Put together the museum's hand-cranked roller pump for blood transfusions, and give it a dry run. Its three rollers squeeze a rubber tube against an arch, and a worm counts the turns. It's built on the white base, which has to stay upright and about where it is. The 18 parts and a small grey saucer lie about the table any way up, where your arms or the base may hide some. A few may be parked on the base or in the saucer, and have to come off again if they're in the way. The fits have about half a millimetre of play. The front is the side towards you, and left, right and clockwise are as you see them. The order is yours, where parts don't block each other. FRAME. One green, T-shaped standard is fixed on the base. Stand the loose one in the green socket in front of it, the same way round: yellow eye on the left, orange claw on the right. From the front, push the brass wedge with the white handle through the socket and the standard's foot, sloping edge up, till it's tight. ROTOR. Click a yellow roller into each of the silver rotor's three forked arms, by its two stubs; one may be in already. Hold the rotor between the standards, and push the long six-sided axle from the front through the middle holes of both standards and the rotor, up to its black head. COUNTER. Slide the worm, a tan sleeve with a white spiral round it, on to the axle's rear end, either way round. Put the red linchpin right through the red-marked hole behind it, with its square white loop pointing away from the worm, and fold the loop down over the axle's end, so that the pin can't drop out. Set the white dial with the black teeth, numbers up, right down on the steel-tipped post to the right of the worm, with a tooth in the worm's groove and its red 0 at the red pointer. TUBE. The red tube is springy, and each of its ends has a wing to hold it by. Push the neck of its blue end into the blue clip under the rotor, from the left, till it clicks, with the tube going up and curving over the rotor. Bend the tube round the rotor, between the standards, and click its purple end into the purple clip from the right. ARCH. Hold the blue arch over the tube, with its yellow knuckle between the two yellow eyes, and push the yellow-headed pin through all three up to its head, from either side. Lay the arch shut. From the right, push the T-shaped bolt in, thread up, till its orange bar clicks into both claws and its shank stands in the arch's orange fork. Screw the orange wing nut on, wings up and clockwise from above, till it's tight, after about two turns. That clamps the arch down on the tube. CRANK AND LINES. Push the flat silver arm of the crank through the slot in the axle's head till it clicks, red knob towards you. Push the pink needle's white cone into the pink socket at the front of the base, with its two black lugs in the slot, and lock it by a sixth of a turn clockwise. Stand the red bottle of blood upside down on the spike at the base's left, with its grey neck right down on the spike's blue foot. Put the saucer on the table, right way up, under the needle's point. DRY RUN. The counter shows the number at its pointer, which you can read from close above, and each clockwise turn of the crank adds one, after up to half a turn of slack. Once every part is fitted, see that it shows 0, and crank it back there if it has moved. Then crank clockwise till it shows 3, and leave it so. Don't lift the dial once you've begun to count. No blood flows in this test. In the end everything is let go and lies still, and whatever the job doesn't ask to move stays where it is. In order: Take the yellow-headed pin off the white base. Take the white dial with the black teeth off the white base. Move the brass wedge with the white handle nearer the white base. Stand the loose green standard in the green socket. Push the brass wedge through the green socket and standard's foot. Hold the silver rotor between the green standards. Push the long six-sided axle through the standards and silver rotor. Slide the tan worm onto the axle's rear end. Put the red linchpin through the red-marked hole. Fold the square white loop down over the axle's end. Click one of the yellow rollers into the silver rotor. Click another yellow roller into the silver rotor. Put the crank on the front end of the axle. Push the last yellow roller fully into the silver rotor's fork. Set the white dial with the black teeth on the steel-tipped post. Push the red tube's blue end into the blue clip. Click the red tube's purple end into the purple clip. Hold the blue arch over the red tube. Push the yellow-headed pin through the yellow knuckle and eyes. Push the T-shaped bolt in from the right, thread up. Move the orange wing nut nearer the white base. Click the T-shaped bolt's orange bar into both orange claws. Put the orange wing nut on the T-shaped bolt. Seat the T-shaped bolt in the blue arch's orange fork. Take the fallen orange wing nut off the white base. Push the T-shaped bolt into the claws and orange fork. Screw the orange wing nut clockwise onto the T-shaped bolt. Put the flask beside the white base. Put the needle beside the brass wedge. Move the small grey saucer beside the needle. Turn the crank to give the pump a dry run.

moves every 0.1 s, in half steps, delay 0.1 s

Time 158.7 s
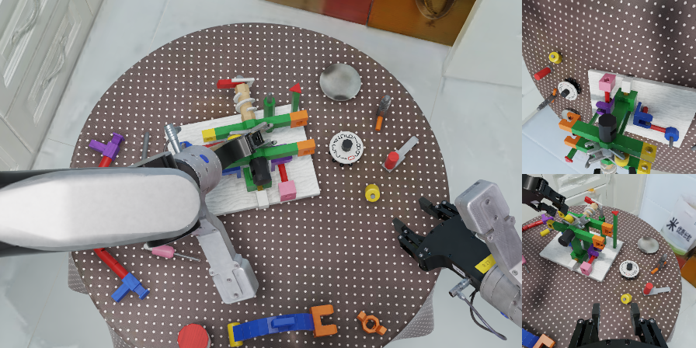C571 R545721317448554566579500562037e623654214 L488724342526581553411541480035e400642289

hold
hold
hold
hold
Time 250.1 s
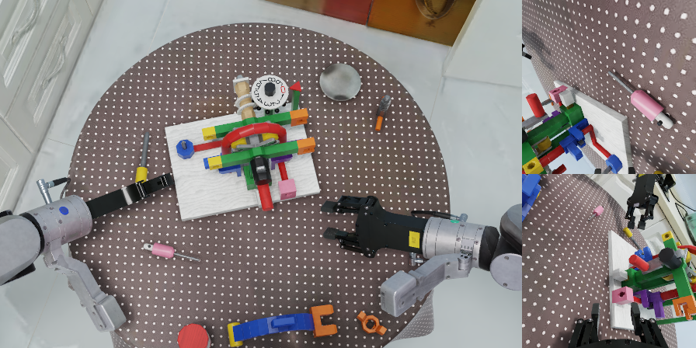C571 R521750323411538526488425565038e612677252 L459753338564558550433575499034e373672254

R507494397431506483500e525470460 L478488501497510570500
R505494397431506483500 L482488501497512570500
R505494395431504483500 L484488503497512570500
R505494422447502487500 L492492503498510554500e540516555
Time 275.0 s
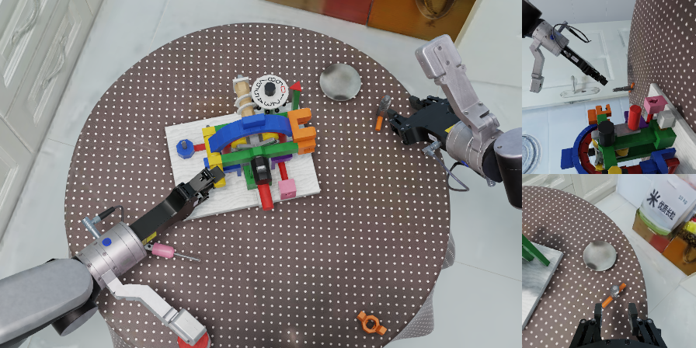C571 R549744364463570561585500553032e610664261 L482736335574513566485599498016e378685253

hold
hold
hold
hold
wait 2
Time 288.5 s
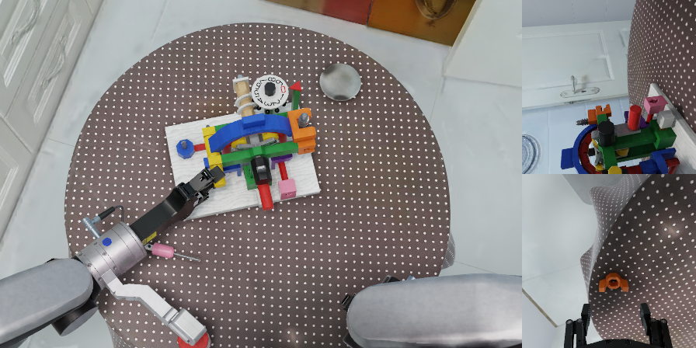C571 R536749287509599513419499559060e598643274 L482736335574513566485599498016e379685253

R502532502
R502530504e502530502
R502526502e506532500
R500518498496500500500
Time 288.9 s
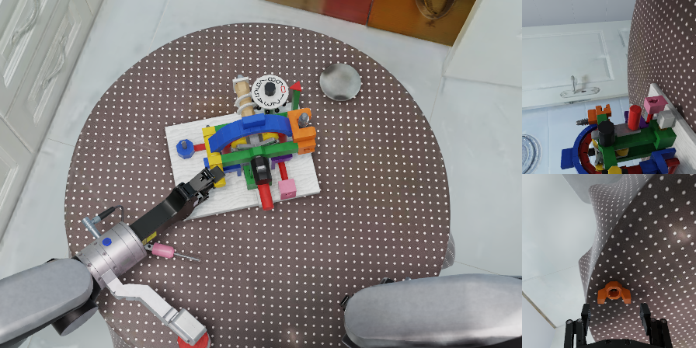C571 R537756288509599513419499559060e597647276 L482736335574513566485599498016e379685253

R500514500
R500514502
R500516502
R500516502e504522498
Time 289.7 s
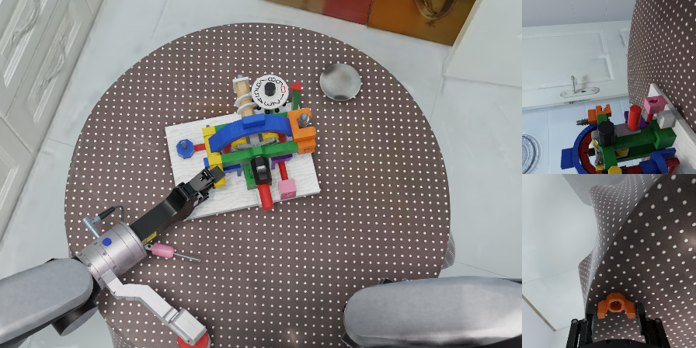C571 R537761288509599512419500558046e598653276 L482736335574513566485599498016e379685253

R498500500500500500460
R498500500500500500460
R498500500500500502460
hold
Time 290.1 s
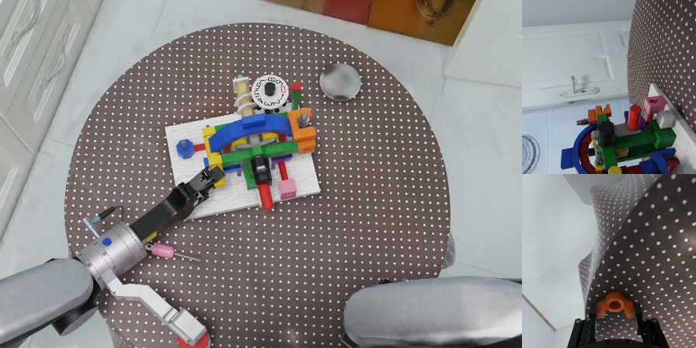C571 R537761288509599512419500559043e598653276 L482736335574513566485599498016e379685253

hold
hold
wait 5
R500476500
R500452502
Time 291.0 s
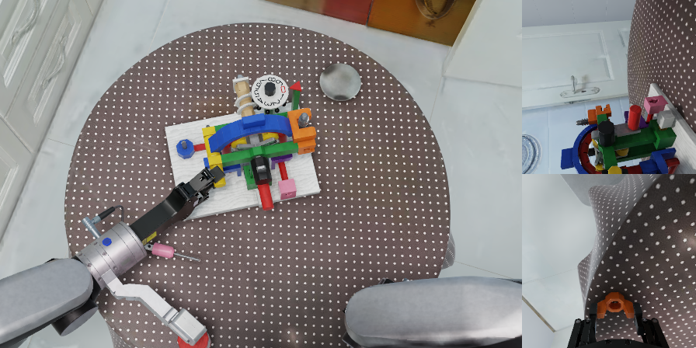C571 R537760287508599512419500558043e598652275 L482736335574513566485599498016e379685253

R486420525502480500490
R473402544502462500490
R462394567504448500490
R457394575504442500490e476420502
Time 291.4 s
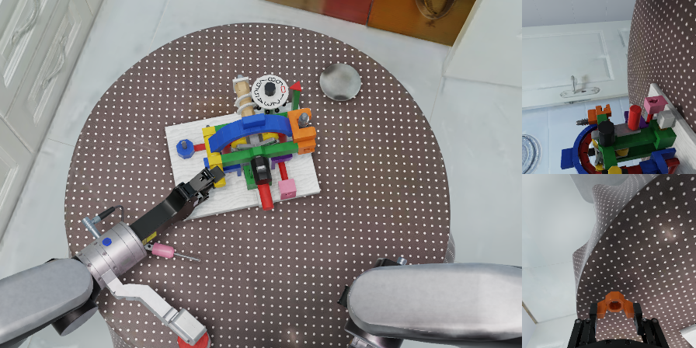C571 R533745291506599512409500541043e599644274 L482736335574513566485599498016e379685253

R458408589504438500490e466426506
R459418601506434500490
R461436609504432500490
R462450617504430500490
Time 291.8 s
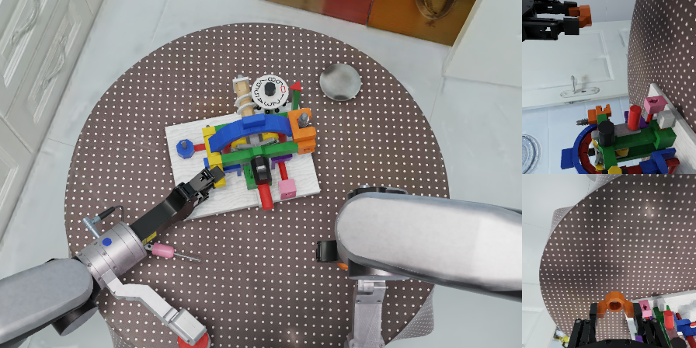C571 R524728308499599513400500494043e593632275 L482736335574513566485599498016e379685253

R464458619502430500490
R462460615500428500490
R460462615500428500490
R457466611500430500490
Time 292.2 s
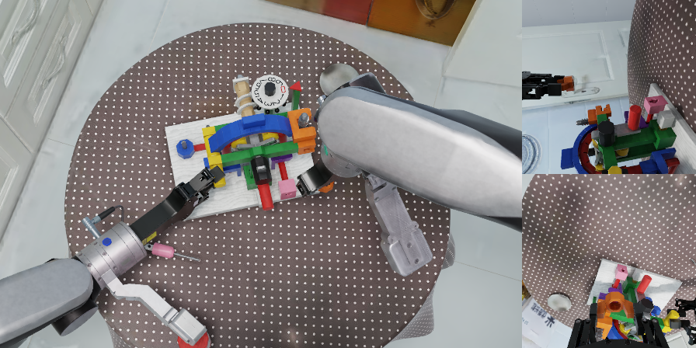C571 R518720329493599512415500448043e586633281 L482736335574513566485599498016e379685253

R466482594498428500490
R483484599500410494490e371432521
R496488586497408492490e379442518
R514494567497406484490e389458515
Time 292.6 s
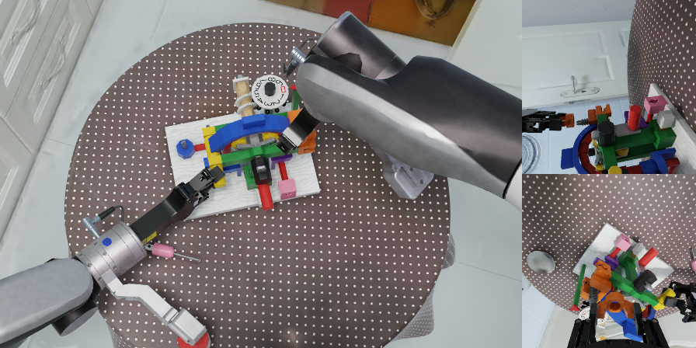C571 R510717344484598512434498425043e576633286 L482736335574513566485599498016e379685253

R529494540495420480490e413468512
R539494515493440478490e436478506
R534494506495466480490e462486503
R513494507499494492490
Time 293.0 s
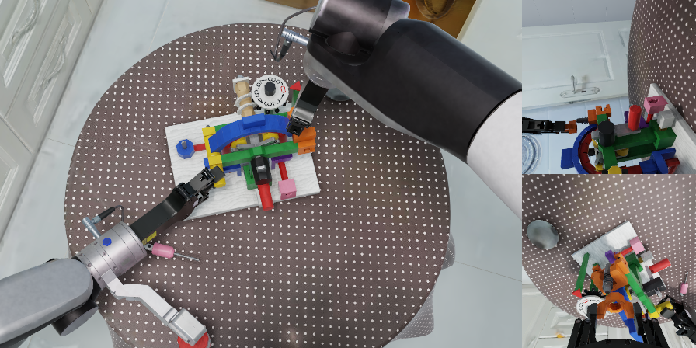C571 R511717352485599504468499405043e564628287 L482736335574513566485599498016e379685253

R498498502
R498498504
hold
hold
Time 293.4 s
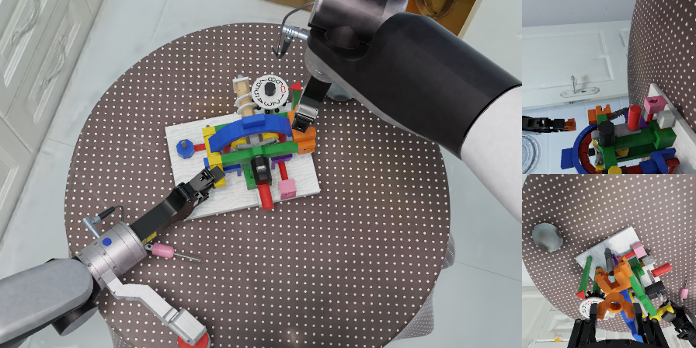C571 R511717352487599503469499405043e562628288 L482736335574513566485599498016e379685253

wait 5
R518494495502518500490
R536490492502538500490
R553504486500558502490
R561522486500568502490
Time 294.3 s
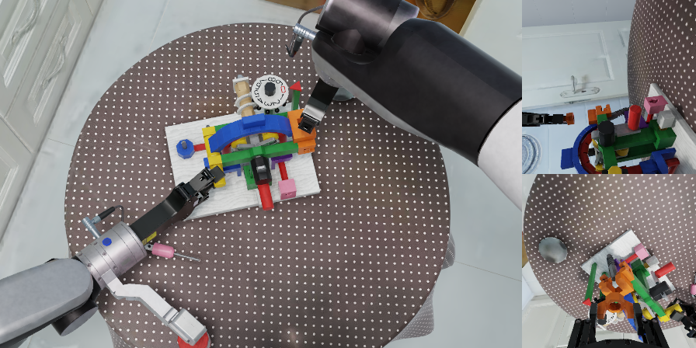C571 R516716352489599508451501413043e568628287 L482736335574513566485599498016e379685253

R565560478496568502490e559530490
R567584478496572502490e537510488
R577610479498572496490
R581628479498574496490
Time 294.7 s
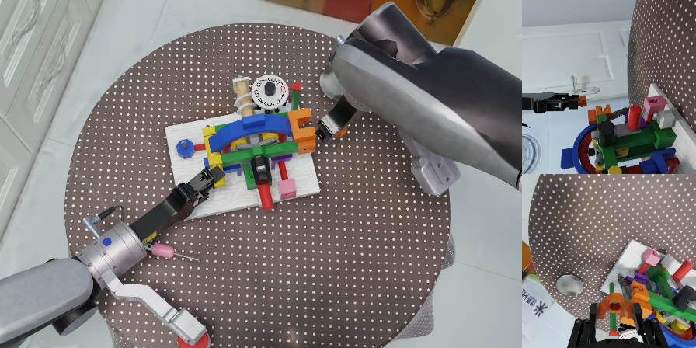C571 R525726349490599512419499441043e578634285 L482736335574513566485599498016e379685253

R571636475496562496490
R555628478496546496490
R527596486498526498490
R515576489498512498490e510564503
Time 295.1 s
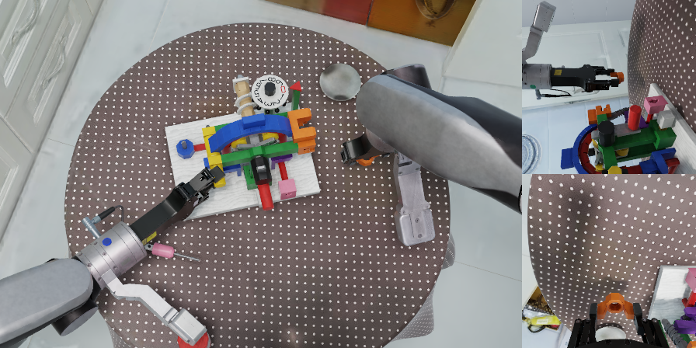C571 R537750347497599514403500477043e580642286 L482736335574513566485599498016e379685253

R504548496e510552501
R500534494
R500514498
hold
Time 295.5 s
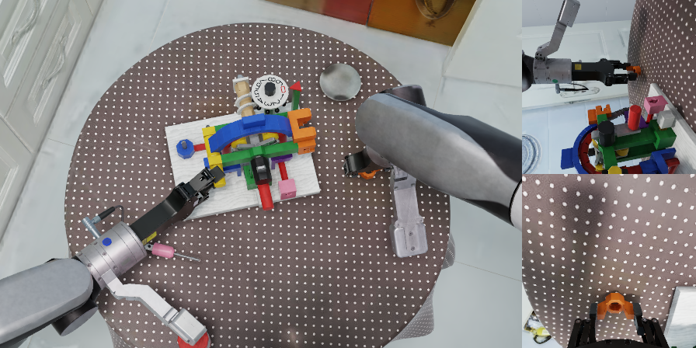C571 R538759346498599514402501480043e581650287 L482736335574513566485599498016e379685253

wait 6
R500504500
R500508500
R500510500
R502510502
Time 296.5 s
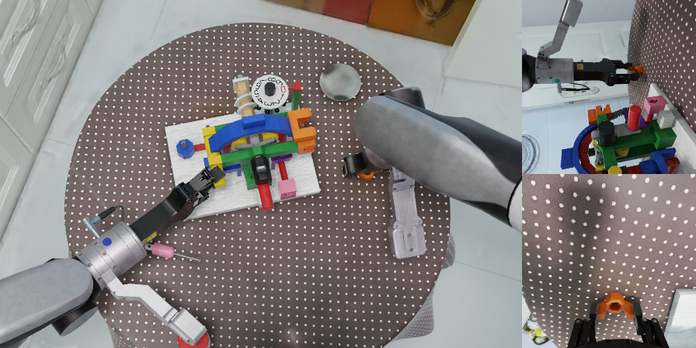C571 R538761346498599514402501480043e581651287 L482736335574513566485599498016e379685253

R502506502
R500500500
R500500500
hold
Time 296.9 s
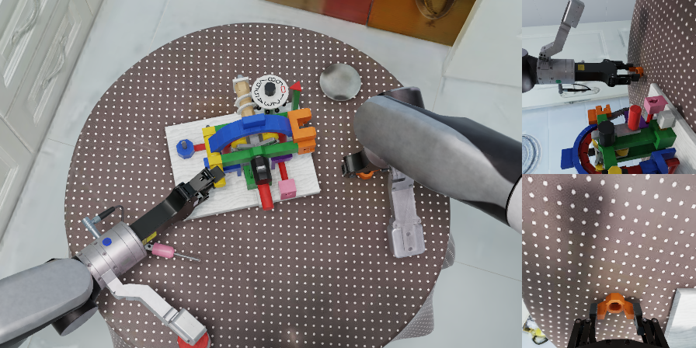C571 R538761346498599514402501480043e581651287 L482736335574513566485599498016e379685253

hold
hold
R502500500500500500516
R502500500500500500516
R502500500500500500514
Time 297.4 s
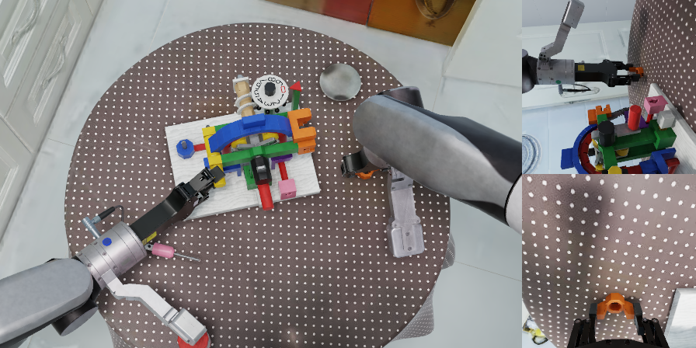C571 R538761346498599514402501480048e581651287 L482736335574513566485599498016e379685253

hold
hold
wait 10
R500478496
R502454494
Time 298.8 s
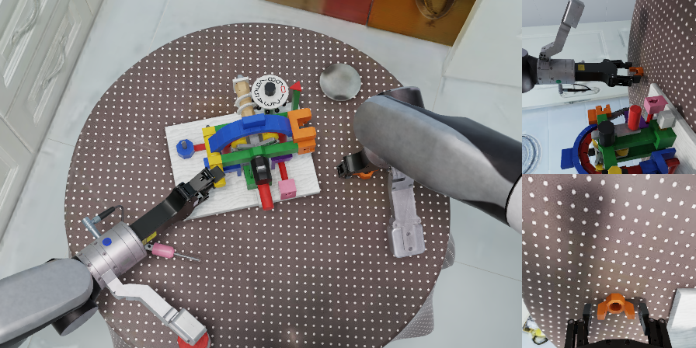C571 R538760346498599513402501480057e581651287 L482736335574513566485599498016e379685253

R488444497497512516460
R470444496492524531460
R464462498485540545460
R460476501482548555473
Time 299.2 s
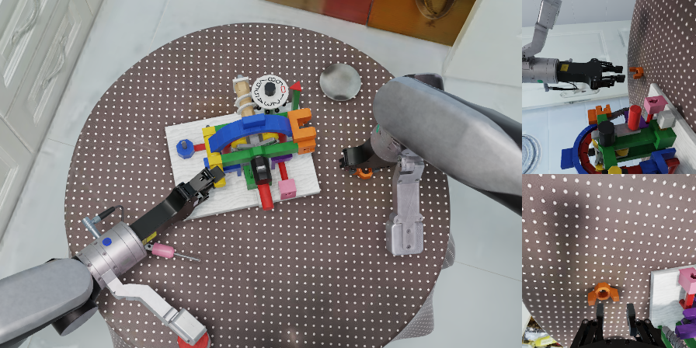C571 R533751344484598509402484493021e587648283 L482736335574513566485599498016e379685253

R476494504482554557486
R486500501482556555500e554552462
R492504501479556553500
R490504499480556555500
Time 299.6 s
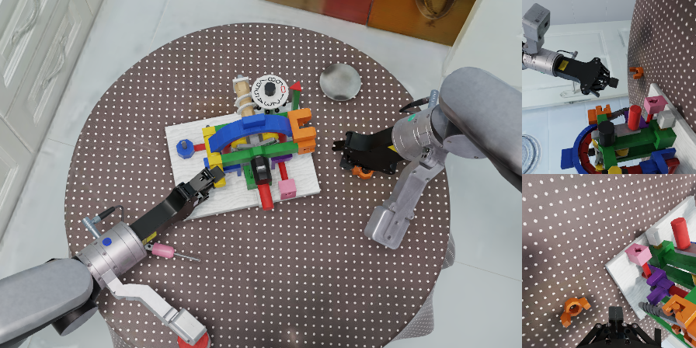C571 R527748344452587509417452527000e595653278 L482736335574513566485599498016e379685253

R492506501480556555500
R494506496478554556500
R494508496478554554500
R492508497478554554500
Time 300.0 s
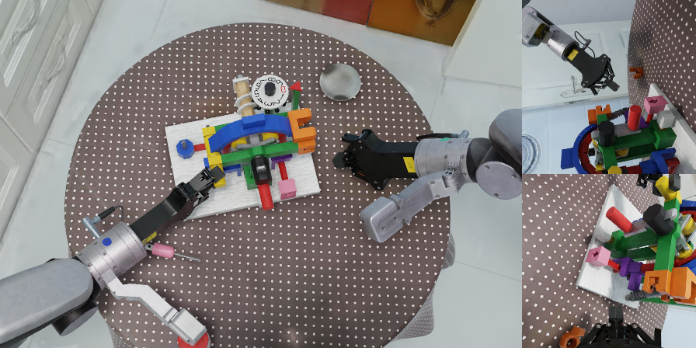C571 R524747345424560525467431564000e603664269 L482736335574513566485599498016e379685253

R490508495478554554500
R489510493478554554500
R489510493478554556500e509558459
R489510491478552556500e501562462
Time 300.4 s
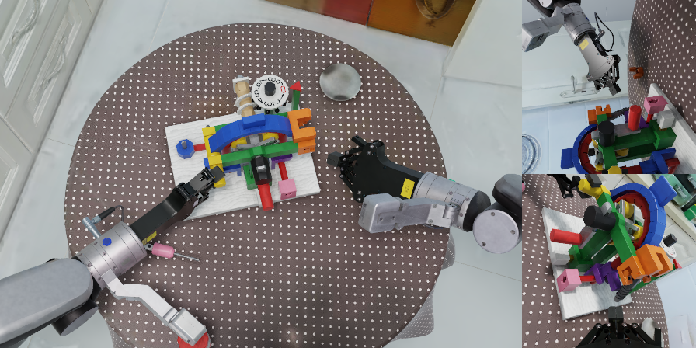C571 R522746346420533551523439576000e607673262 L482736335574513566485599498016e379685253

R487512491478552556500
R485510491478552556500
R467504486480548559500
R455498485484546561500
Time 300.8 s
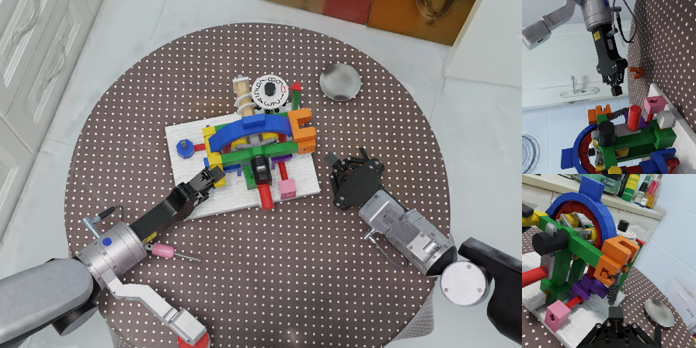C571 R521746347437512577571470563000e605685257 L482736335574513566485599498016e379685253

R455498483487534549500
R459496485490522537500
R480496495497512518500
R488500497498502506500e491516491
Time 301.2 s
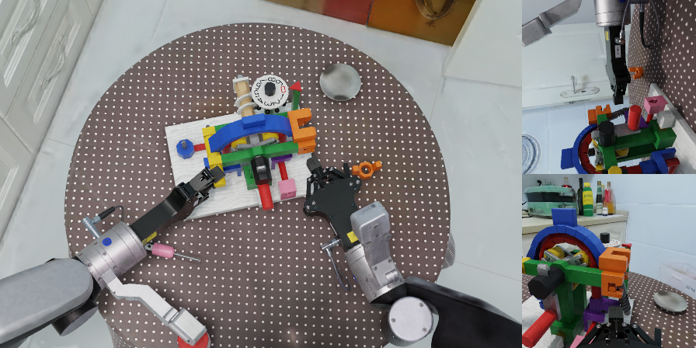C571 R515745345454501589589497546000e599695256 L482736335574513566485599498016e379685253

Re499508492
hold
hold
hold
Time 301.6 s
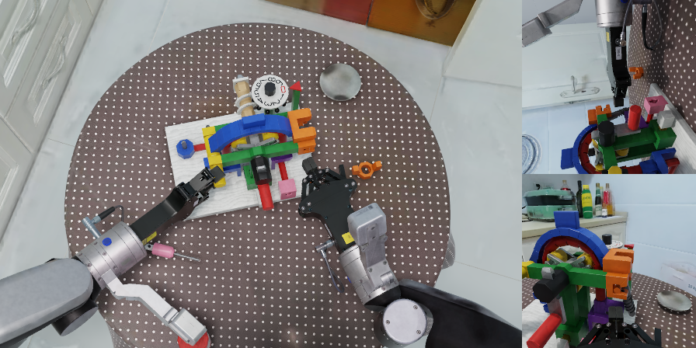C571 R513745344454500589589500546000e598697255 L482736335574513566485599498016e379685253

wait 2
R493502513
R487500523
R482496529
R480494531
R480496531
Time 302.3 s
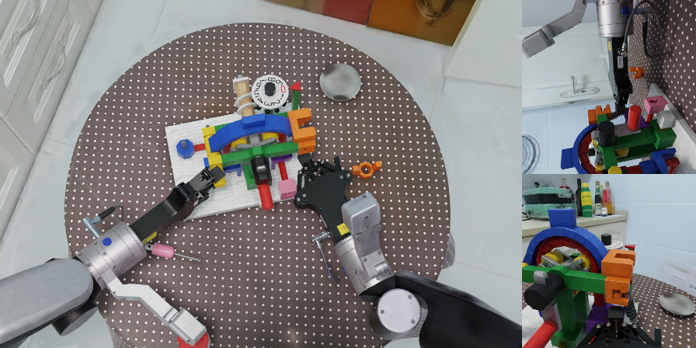C571 R512745348454501589589500546000e596697256 L482736335574513566485599498016e379685253

R480496531
R496496526
R509496521
R525496516
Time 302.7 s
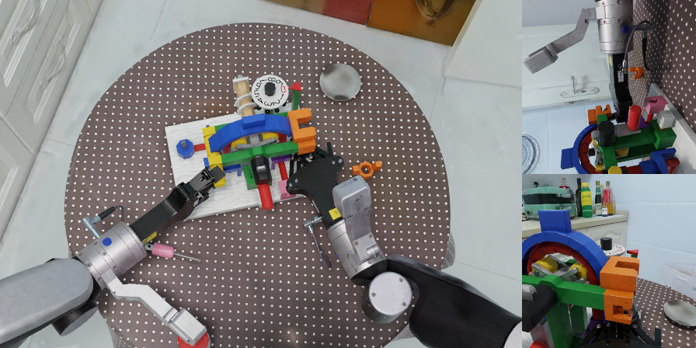C571 R509745353454501589589500546000e593698259 L482736335574513566485599498016e379685253

R535494512
R539494511
R539492511
R537488512
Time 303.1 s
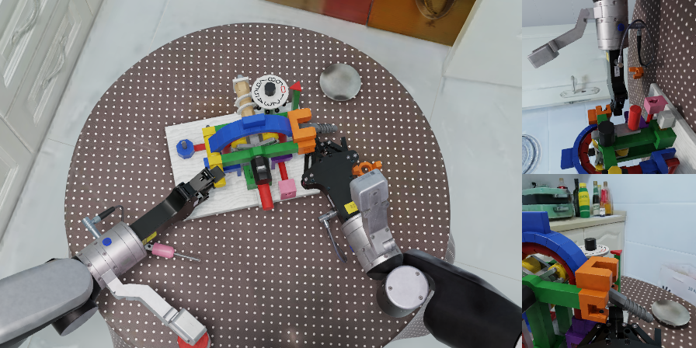C571 R514745355454501589589500546000e595697259 L482736335574513566485599498016e379685253

R535484512
R527474508e519490487
R522468507e521488485
R512466503
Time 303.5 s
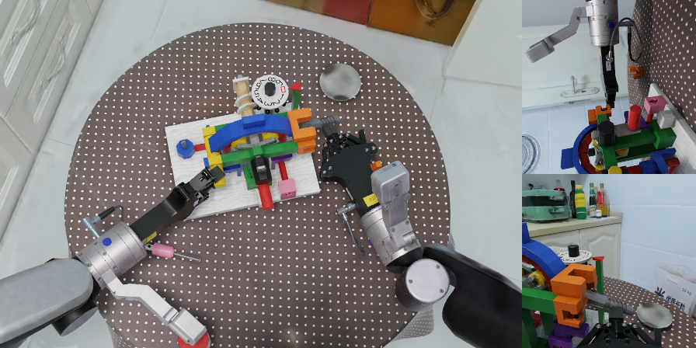C571 R521741357454500589589500546000e599694257 L482736335574513566485599498016e379685253

R506466502
R500460502
R498460502
R494462500
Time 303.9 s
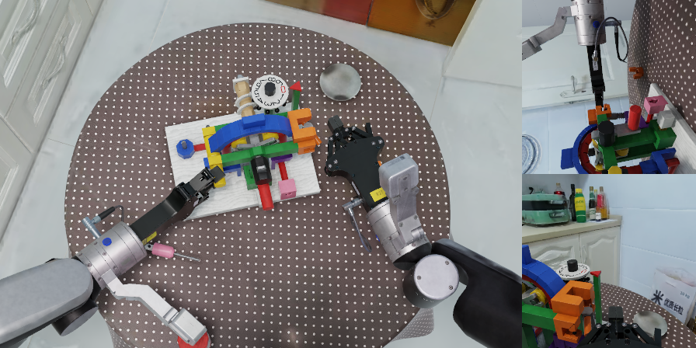C571 R522735357454501589589500546000e602691255 L482736335574513566485599498016e379685253

R492462501
R488464499
R484466499
R484476499
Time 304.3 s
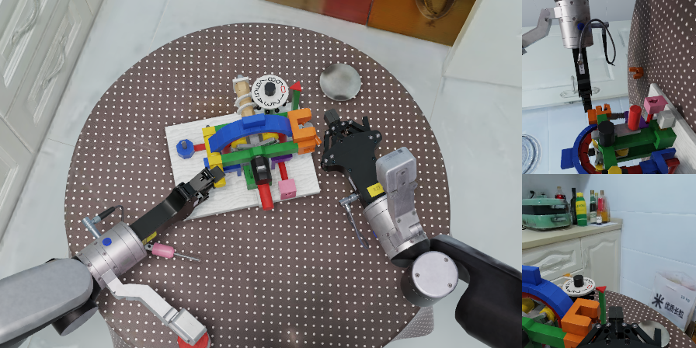C571 R520729356454501589589500546000e604689255 L482736335574513566485599498016e379685253

R486484499
R486490499
R484492497
R484492497
